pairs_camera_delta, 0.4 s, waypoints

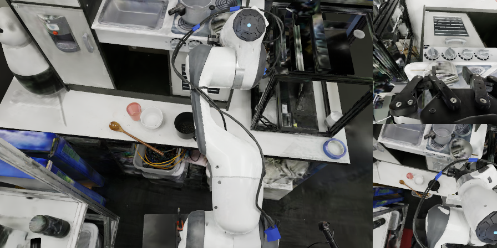R 134 -261 915, 1 -16 99, -99 -10 -1, 57. Camera 1296, 0 -46 -89

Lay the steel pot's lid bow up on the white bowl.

position x=+12 y=-94 z=+28 rotation rx=+9.3 ry=+2.8 rz=-2.8 grip=-25
